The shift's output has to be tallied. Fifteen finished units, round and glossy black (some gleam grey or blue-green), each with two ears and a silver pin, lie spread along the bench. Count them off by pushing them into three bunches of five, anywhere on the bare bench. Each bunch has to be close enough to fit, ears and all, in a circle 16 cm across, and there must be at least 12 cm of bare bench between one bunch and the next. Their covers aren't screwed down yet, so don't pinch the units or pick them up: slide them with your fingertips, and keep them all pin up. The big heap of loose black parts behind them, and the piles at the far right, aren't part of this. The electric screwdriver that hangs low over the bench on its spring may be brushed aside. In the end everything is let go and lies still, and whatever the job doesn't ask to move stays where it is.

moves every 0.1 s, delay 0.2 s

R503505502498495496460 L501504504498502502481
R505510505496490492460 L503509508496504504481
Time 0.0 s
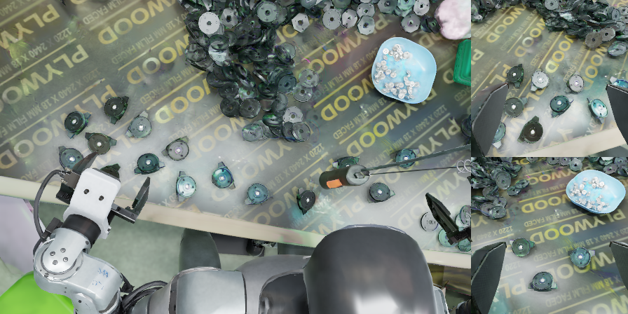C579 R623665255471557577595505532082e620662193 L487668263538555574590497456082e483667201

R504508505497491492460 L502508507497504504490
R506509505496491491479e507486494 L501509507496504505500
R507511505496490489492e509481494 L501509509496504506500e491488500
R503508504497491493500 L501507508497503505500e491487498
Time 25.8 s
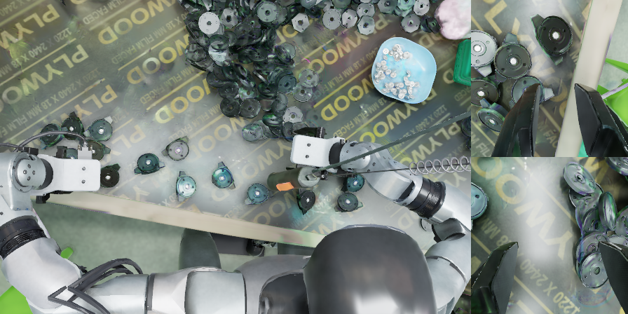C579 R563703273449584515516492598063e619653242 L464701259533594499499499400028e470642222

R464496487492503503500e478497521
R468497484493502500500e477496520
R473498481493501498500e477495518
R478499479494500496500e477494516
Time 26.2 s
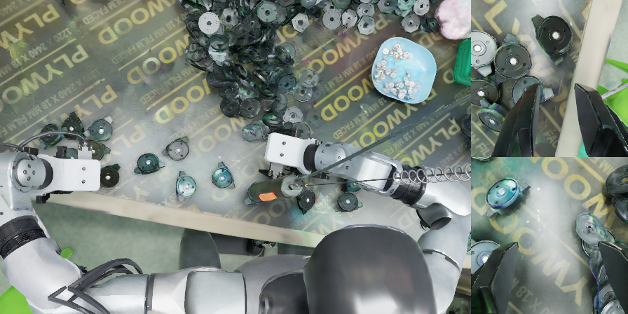C579 R548700270444582512521500598063e611652250 L464701259533594499499499400028e470642222

R482499478494498494500e477493515
R486499478495497492500e477492514
R490499479497497491500e478491512
R493500479498497491500e479491510
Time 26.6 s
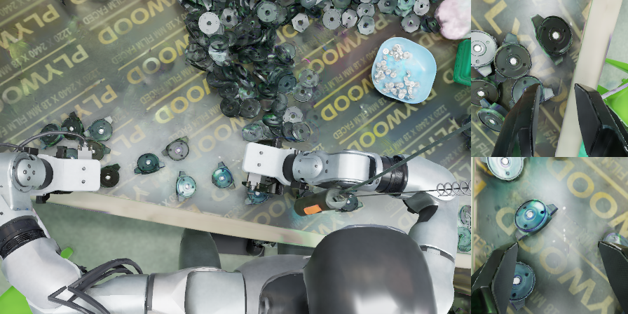C579 R541699263450586507520503598063e603649255 L464701259533594499499499400028e470642222

R496500480498496491500e481492508
R498500482498496491500e482493507
R500499485499496492500e484493505
R500499487500496493500e486494504
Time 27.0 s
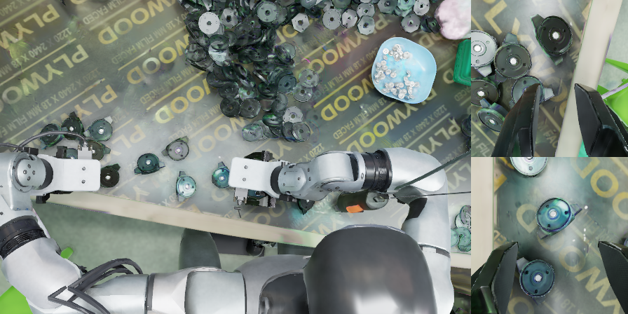C579 R539699258458591505516502599063e597647258 L464701259533594499499499400028e470642222

R500499489500496494500e488495503
R500499491499497495500e490496502
R500499494499498497500e494497501
R499499496e496499501
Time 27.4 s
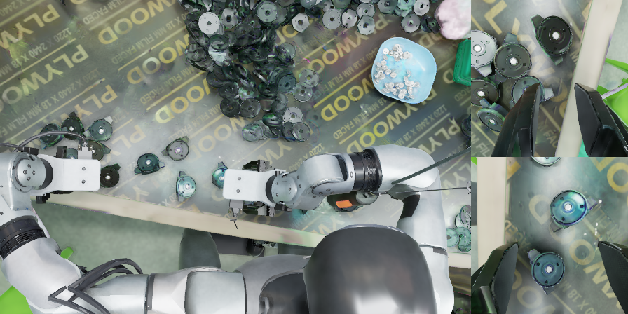C579 R540699254466594504512500599063e592645260 L464701259533594499499499400028e470642222

R498499498
R497498498
R497498498
R497498498
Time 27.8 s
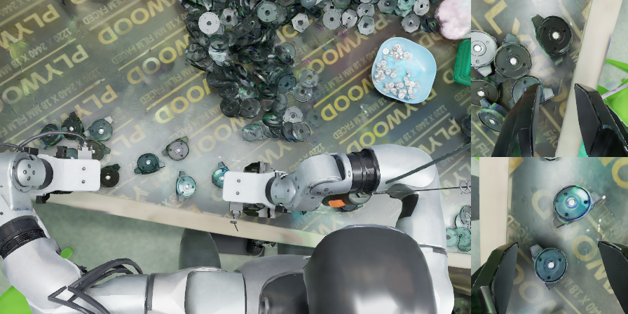C579 R541699254468595503511500599063e591644260 L464701259533594499499499400028e470642222

R497499499
R498499500
R498499501
hold
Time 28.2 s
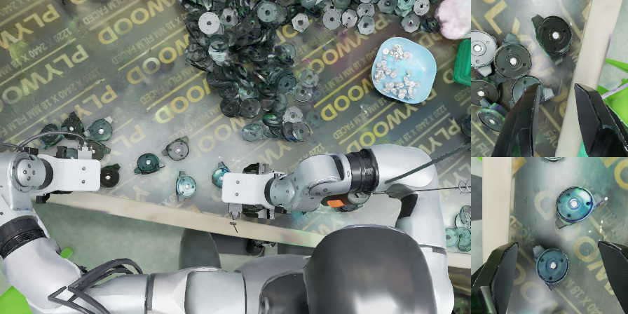C579 R540699253468595503510501599063e591644260 L464701259533594499499499400028e470642222

hold
hold
hold
R500506500501500500464 L501506500500501500500
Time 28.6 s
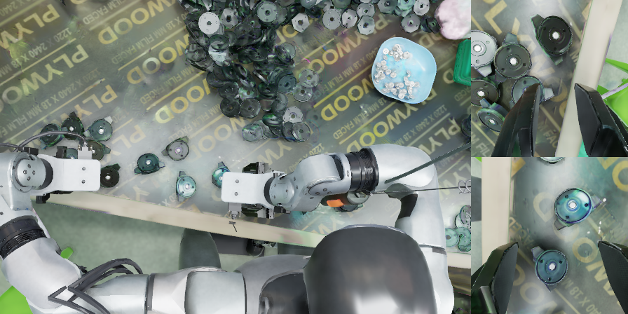C579 R540698253467595503511500599063e591644260 L464701259533594499499499400028e470642222

R501512500501500500464 L502512500500502501500
R502517500500500500478 L501516498500504501500
R503518501 L500517497499504502500
R503518501 L500517498499504501500
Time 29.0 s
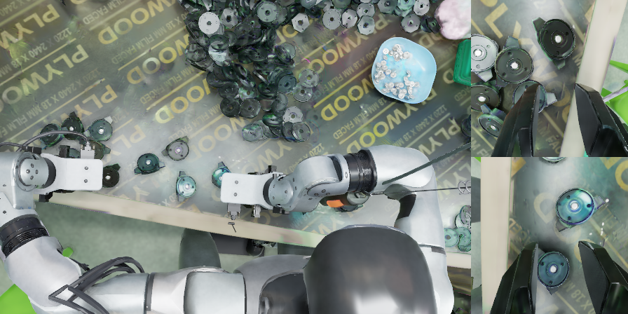C579 R540700253467594503511501599029e591646260 L465703259534594499497500400028e470644222

R503519501 L500518497498505502500
R503519500 L500518496498505501500
R503519500 L500518495498505502500
R502514500 L499513495498503502500
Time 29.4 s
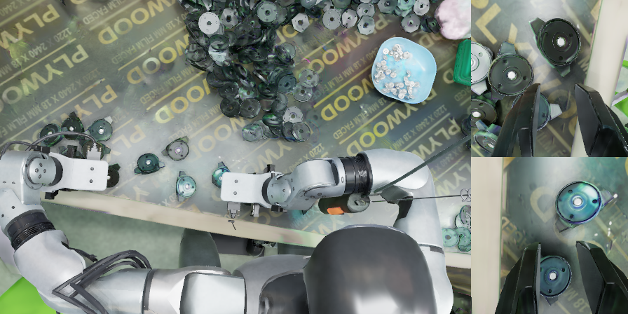C579 R541707254467594503511501599027e592649258 L467710260534594498492501400028e472649224

R502514500 L499510496498502502500
R503516499 L500509498
R503518499 L500510499
R503514499 L499507498
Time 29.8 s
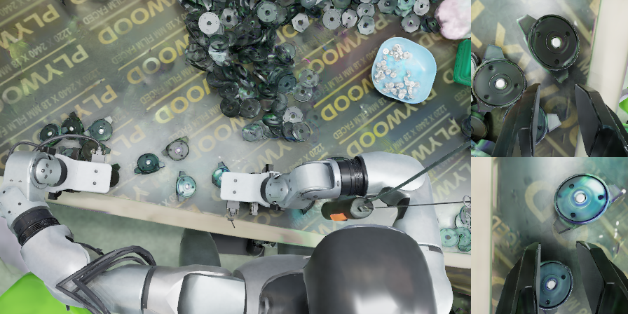C579 R541712254467594503511501599027e592651257 L467714259533594496489500401028e473652226

R508509498 L504504497499501500500
R513504496 L509502497499502498500
R517502495 L514500499500502497500
R517502494 L515498503501502497500e497492497
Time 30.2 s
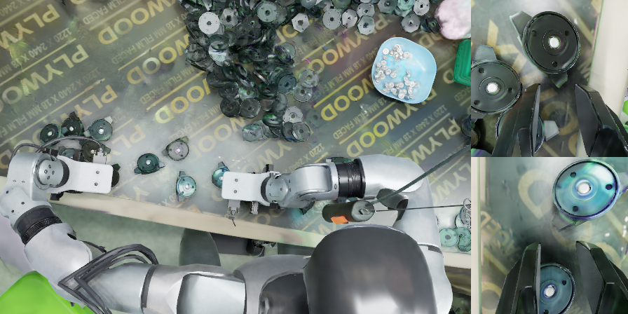C579 R543715254467594504512500599027e594652256 L468717257533594494489497401028e473653226

R516502494 L516498501500502497500
R516501494 L516499500500502496500
R517501494 L517500498500502496500
R517502494 L515499500500502497500
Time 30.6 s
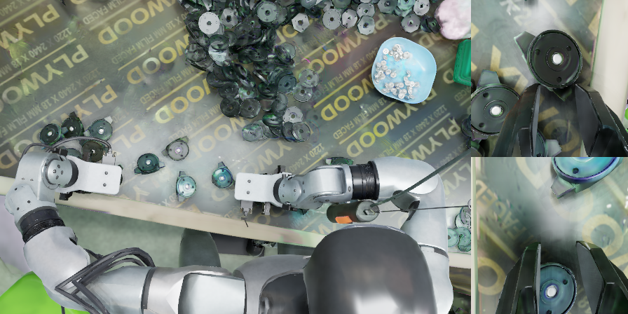C579 R549715254467594504512500599027e599652256 L472716258536593494487498401028e472652225

R513502494 L511499501
R513502494 L511499501500502498500
R515502494 L512499498500502497500
R517502494 L514499498499502497500
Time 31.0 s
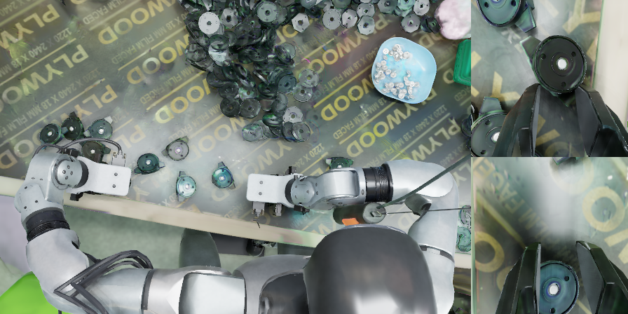C579 R554715253467594504512500599027e604650254 L477716258540592493485499401028e472651223

R517502493 L514499498500502497500
R517502493 L515498499500502497500
R518502493 L515499498500502497500
R517502493 L515498499500502496500
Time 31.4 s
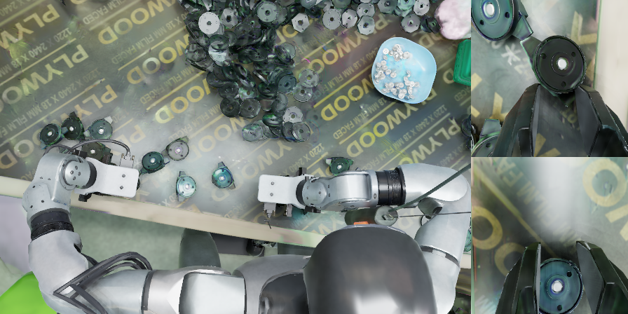C579 R560715253467594504512500599027e610648252 L482716256543590491483498401028e472651222

R518502493 L515499499500502497500
R513502493 L512499499500502497500
R513502492 L512499497499502497500
R514502492 L513499497499502497500
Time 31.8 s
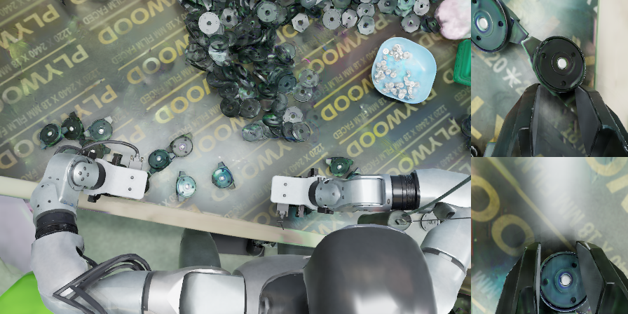C579 R565715253467594504512500599027e614646250 L486716256546588490481499402028e472650222

R518503493 L516500496499502497500
R518503492 L516500496499502497500
R518503492 L516500496499502496500
R519502491 L516499496499502496500
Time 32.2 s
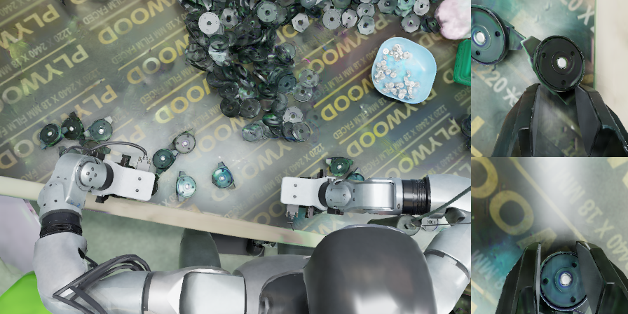C579 R570715252467594504512500599027e618644248 L490716255548587488479499402028e472650222

R518502491 L516500496499502496500
R516502491 L515500496499502497500
R502482492 L497479500
R489462494 L480458505
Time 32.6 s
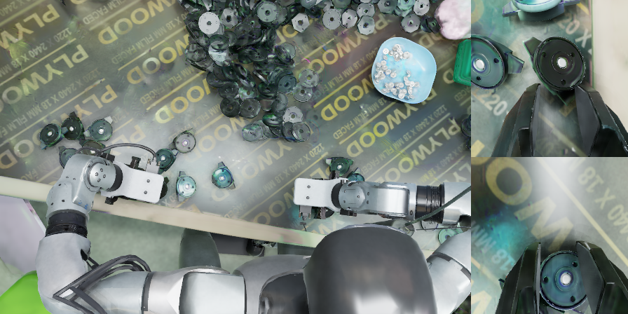C579 R576715252467594505512499599027e621641245 L495716254551585487477498403028e471650221

R489468492 L483464506e496480499
R498488489497501499500 L496482507503500497500e499496498
R504501491497501499500 L501495505502499498500
R503502495 L500497502
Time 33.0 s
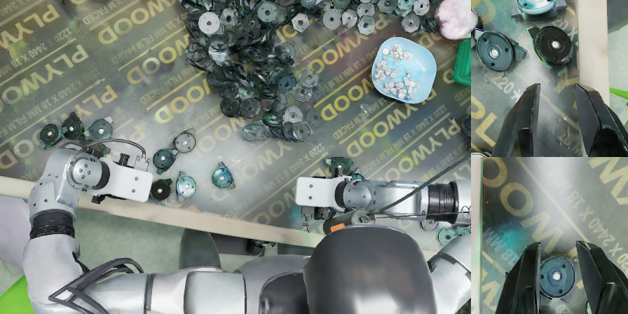C579 R573705252466594504510499599027e622635245 L491706255553584486477498403028e470644221

R503502495 L501499501
R503502496
R502502496
R501501496
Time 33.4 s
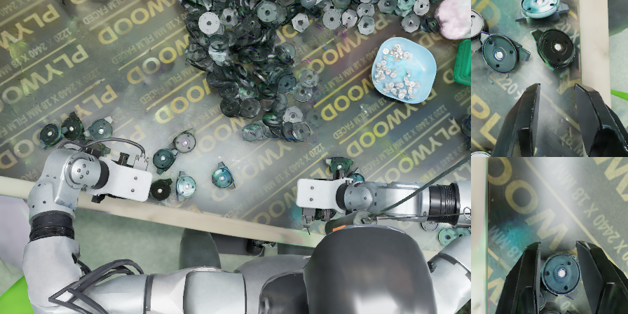C579 R573705252466594505511499599027e622635245 L491705255553584486477499403028e470645221

R501501497
hold
hold
hold
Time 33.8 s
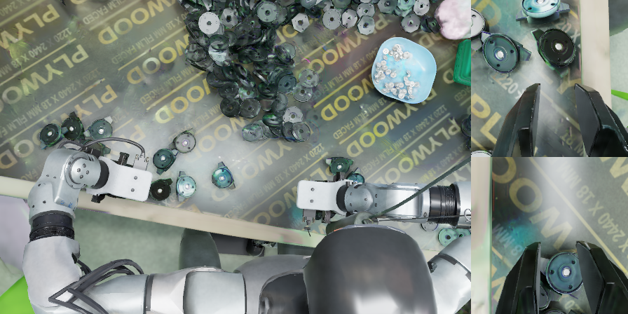C579 R574705250467594503511500599027e622635245 L491705255553584486477499403028e470645221

hold
L501500501500499499500e500501499
L503500502500495499500e500502495
L506499503500490498500e500503490
L507497504500485498500e500503485
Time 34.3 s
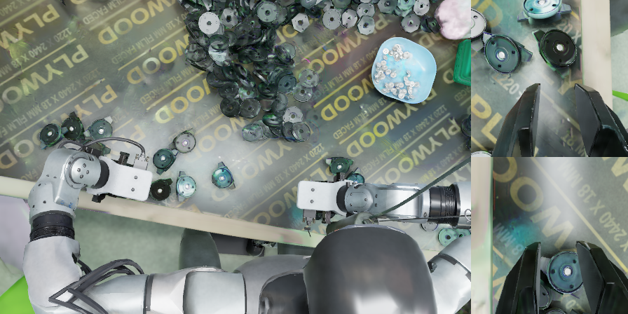C579 R574705250467594503511500599027e622636245 L491705256553584487478499402028e470645220

L506494507501481499500e500503481
L502491508501477500500e501501478
L496488507501476502500e501499476
L490486505501476504500e502497476
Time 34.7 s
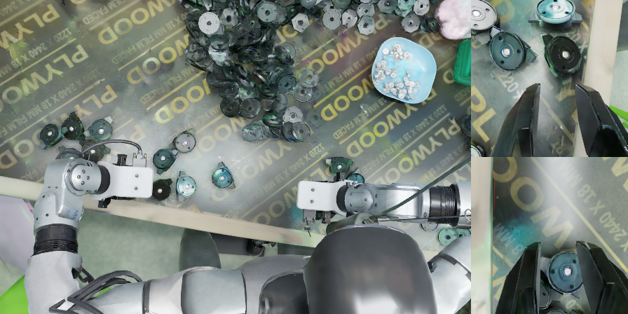C579 R574705250467594503511500599027e622636245 L493705256557582499502497400028e471646214

L486485503501477506500e503495476
L485485501501479507500e503494479
L486487500500484506500e503494484
L490491500501490505500e502496490
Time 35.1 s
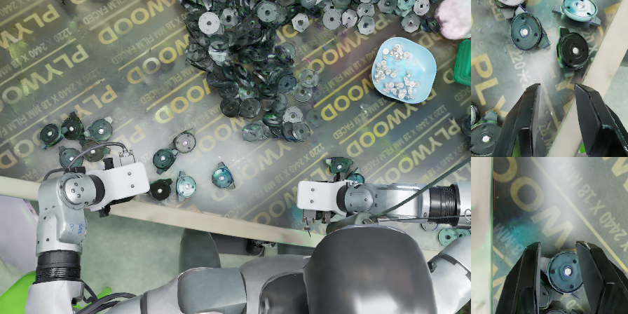C579 R574705250467594503511500599027e622636245 L488701256550586513531497405028e471645206

L495495500501495503500e501498495
L498498499
hold
hold
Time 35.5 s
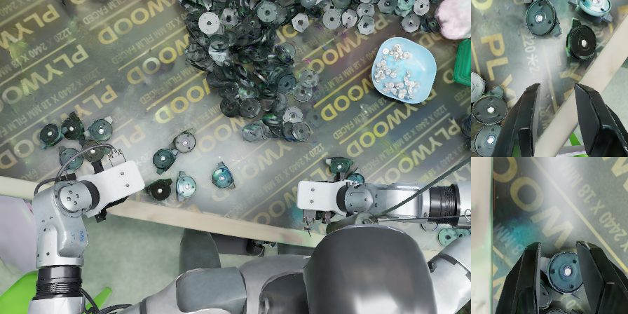C579 R574705250467594503511500599027e622636245 L486698256546587518539499408028e472644203

hold
L500501498
hold
hold
hold
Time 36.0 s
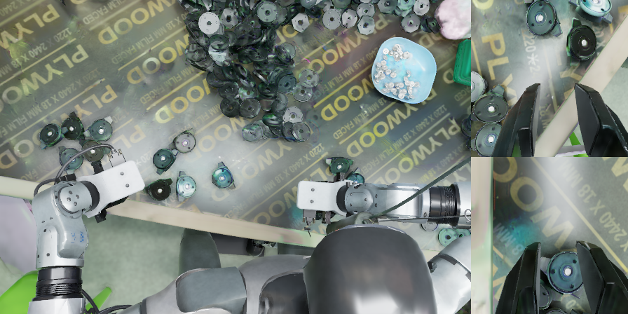C579 R574705250467594503511500599027e622636245 L486698256545587519539499408028e472644202

hold
L500506501500501500535
L501512501499502500535
L502517501499503500522
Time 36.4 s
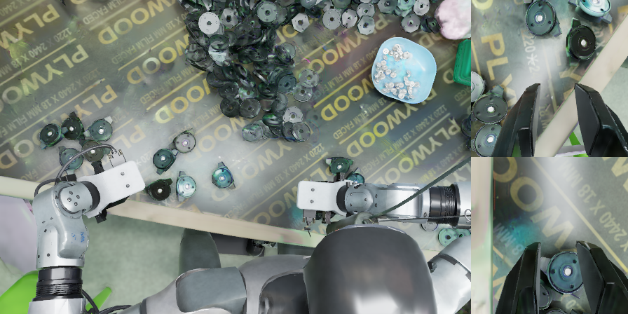C579 R574705250467594503511500599027e622636245 L486699256545587519539499408041e472644203

L501518500499503500500
L501518500499503500500
L501518500499503501500
L502519500499504501500
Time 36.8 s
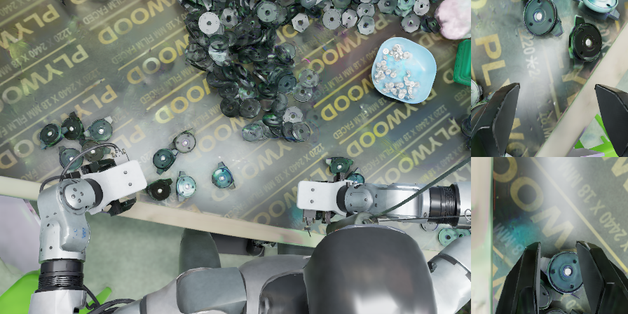C579 R574705250467594503511500599027e622636245 L486704257546587517536499407063e472646205

L502519500499504501500
L501514499498503500500
L500514499
L501515500
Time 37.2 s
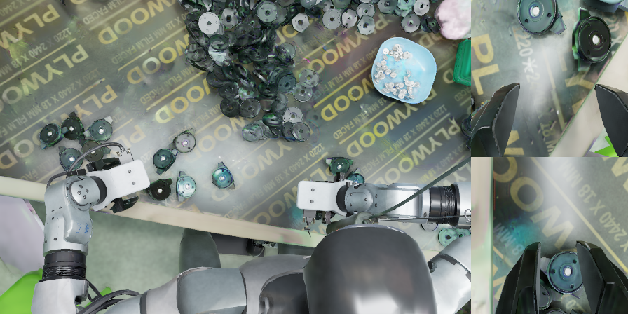C579 R574705250467594503511500599027e622636245 L487710258547587515533499406063e472649207

L501518500
L501514498
L506508500
L511503502
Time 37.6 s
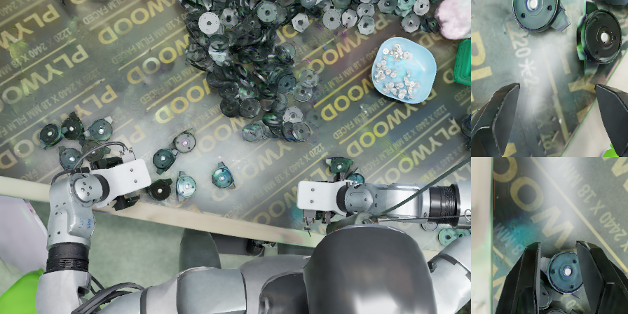C579 R574705250467594503511500599027e622636245 L488715258547587515533498406063e472651209

L516501504
L517500505
L518500505
L518501505
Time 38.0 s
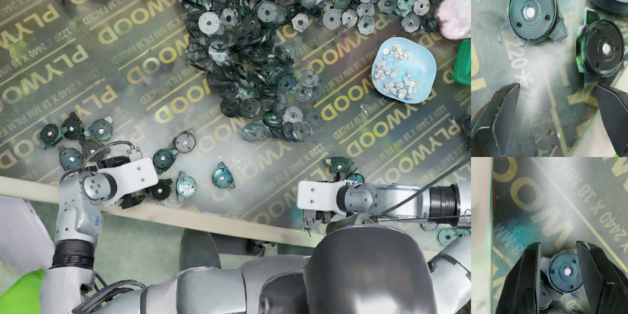C579 R574705250467594503511500599027e622636245 L492715259547587514533498406063e473653210

L517501504
L517501504
L513501502
L513501503
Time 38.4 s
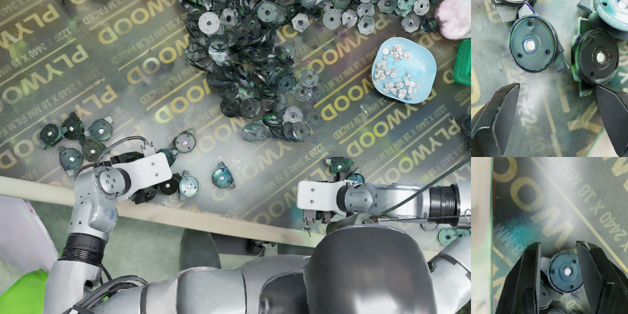C579 R574705250467594503511500599027e622636245 L497715261547587514533498406063e473654212

L515501503
L517500505
L518500504
L517500504
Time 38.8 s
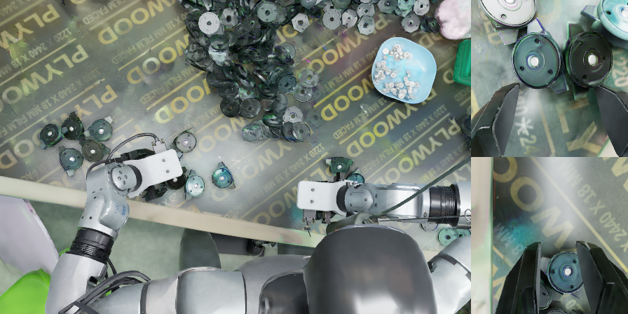C579 R574705250467594503511500599027e622636245 L502715263547587514533498406063e473656214

L516501503
L511501501
L499480497
L488459494
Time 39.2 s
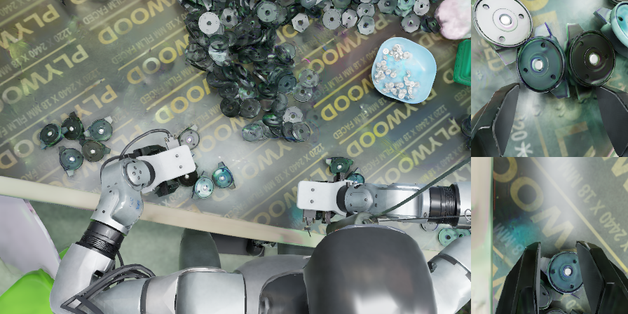C579 R574705250467594503511500599027e622636245 L507715264547587514533498406063e474657215

L491463499
L500478506503501499500
L503492505
L502497502
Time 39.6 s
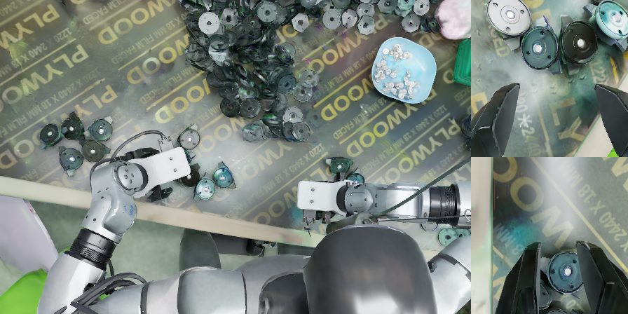C579 R574705250467594503511500599027e622636245 L503706263546588514533498406063e472651213

L501498501
hold
hold
hold
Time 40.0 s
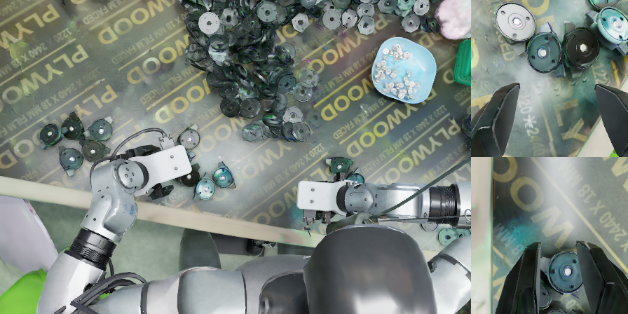C579 R574705250467594503511500599027e622636245 L504705263545588514533498406063e472651214

L501500505501507502500
L501500509502514504500
L499502509501519506500
L497504507500520507500
L497505507500520507500
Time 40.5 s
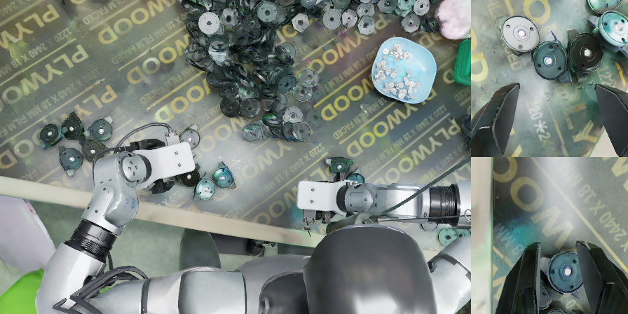C579 R574705250467594503511500599027e622636245 L505704266545588512522501403063e471650217

L497506507500519507500
L497506507500519508500
L496505507500520508500
L496505507500520508500
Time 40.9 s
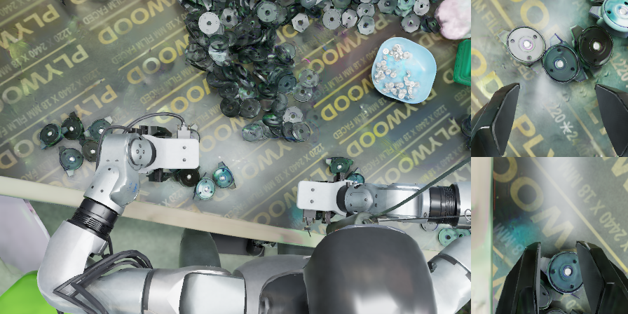C579 R574705250467594503511500599027e622636245 L506704271540592502494505400063e472650226

L496505507500520508500
L496505508500520508500
L496504509500520508500
L496504505500513505500
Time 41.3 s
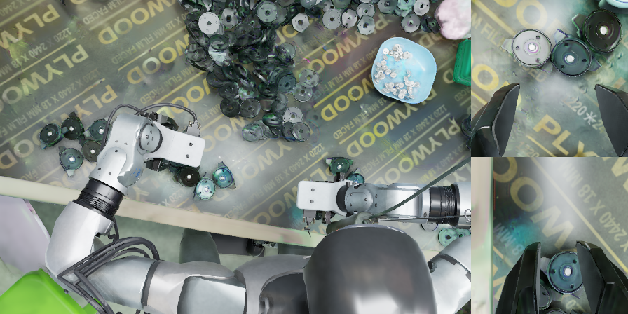C579 R574705250467594503511500599027e622636245 L505705274532595495469505405063e474652232

L496501506500513506500e503494513
L498496509501515506500e504492516
L498494513501519507500
L497496510500519507500
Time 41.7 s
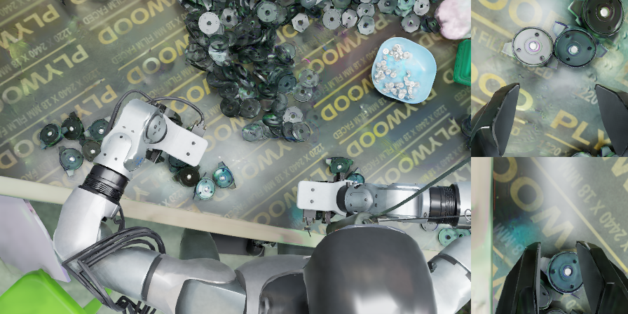C579 R574705250467594503511500599027e622636245 L505704278524597492451505413063e476652237

L497495512501520507500
L496493513501520508500
L497496509501513505500e506492514
L497499504500506503500e502492507
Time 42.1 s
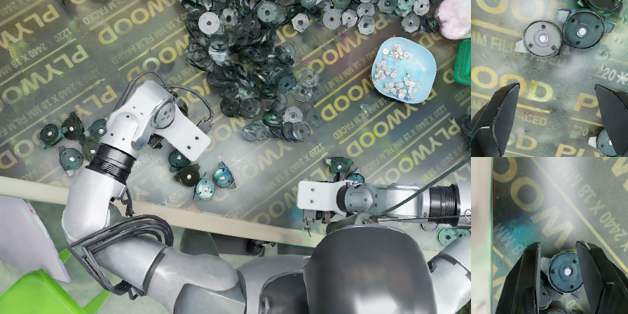C579 R574705250467594503511500599027e622636245 L505701282515598488432502427063e479651243

L498502499
hold
L502499502
L502499503
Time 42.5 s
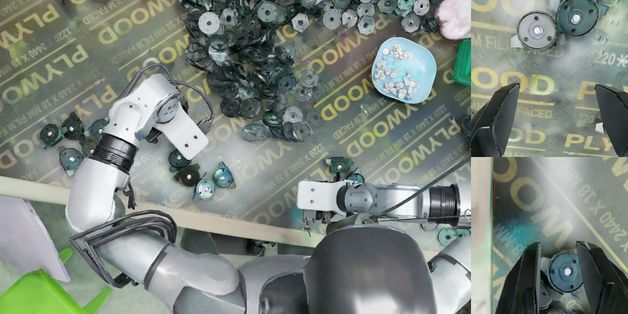C579 R574705250467594503511500599027e622636245 L504702282510599487428498431063e480650246

L501499503
L501499502
hold
hold
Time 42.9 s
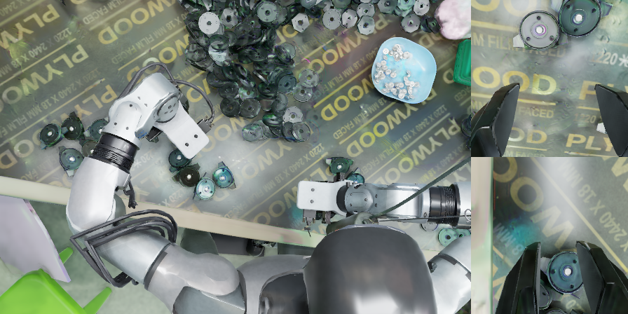C579 R574705250467594503511500599027e622636245 L504701283511599487428499431063e480650246

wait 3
L500506499500501500505
L501512498500502500505
L499517498
L498518497500502502500
L498518498500503502500e501499502
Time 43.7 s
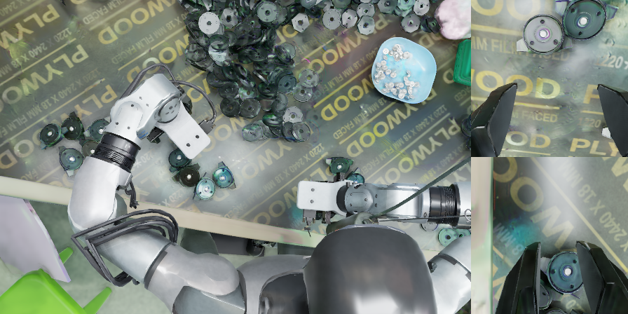C579 R574705250467594503511500599027e622636245 L505703283512598487427500432067e480650246

L498518497500503502500e501498503
L497519496500503502500
L497519495
L497514497
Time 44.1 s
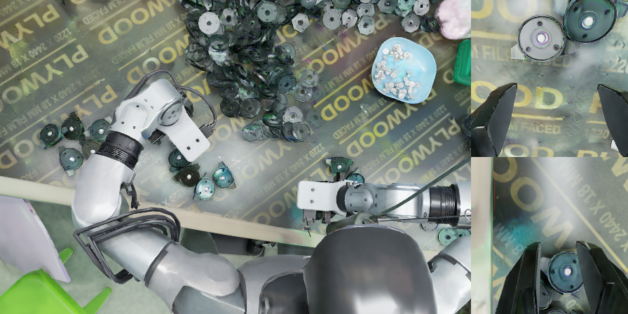C579 R574705250467594503511500599027e622636245 L506710282511599487425500434067e481651247

L497513498
L497514498
L501511493
L504506488
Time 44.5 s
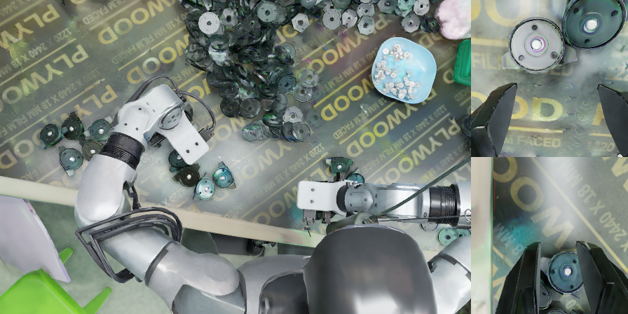C579 R574705250467594503511500599027e622636245 L506714281511599487424500435067e482653247

L508502486
L509500487
L509500488
L509500488
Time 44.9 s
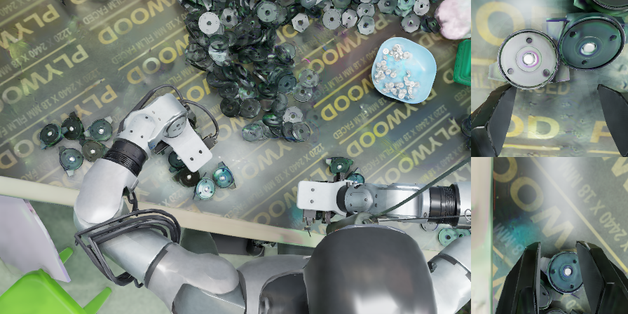C579 R574705250467594503511500599027e622636245 L509716277510599487424499435067e481654245

L509500487
L509500487
L506500490
L505500491
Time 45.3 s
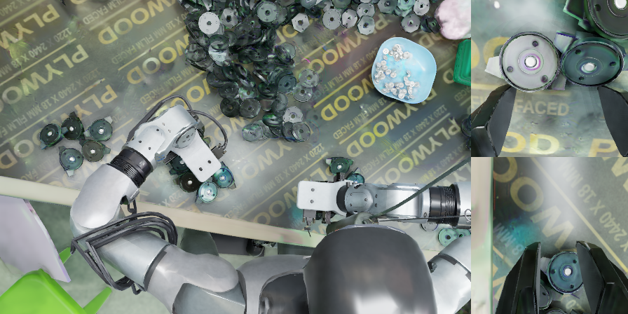C579 R574705250467594503511500599027e622636245 L512716273511599487424499435067e480654244

L506500489
L507501488
L506501489e498497499
L497480499e495485501
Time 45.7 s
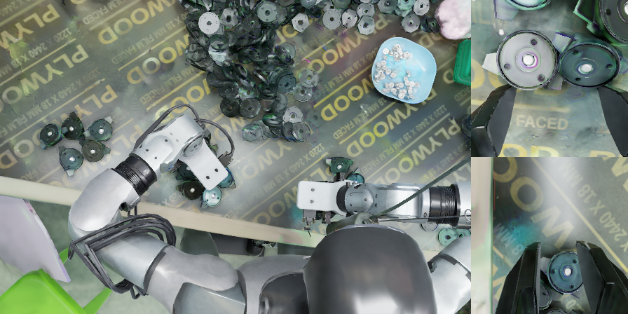C579 R574705250467594503511500599027e622636245 L516716269511599487424500435067e479653242

L490460507
L493467506
L500485501
L501498498
